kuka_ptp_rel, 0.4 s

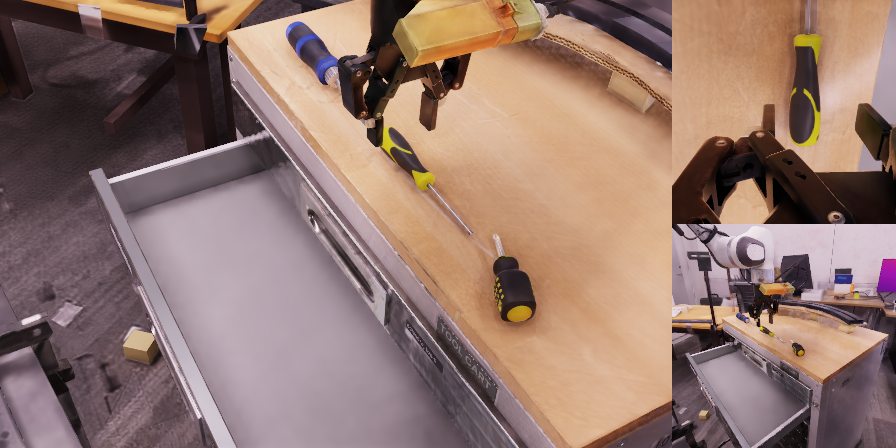R joints 5 20 0 -113 1 132 -81, 605 56 48, -1 0 -100, -100 7 1, 61. Camera 189 -477 539, 39 62 -68, 85 -53 0

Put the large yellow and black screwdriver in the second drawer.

PTP_REL {A1 0.02, A2 1.32, A3 -0.01, A4 -0.30, A5 0.02, A6 1.60, A7 -0.03}
GRIP(61.2)
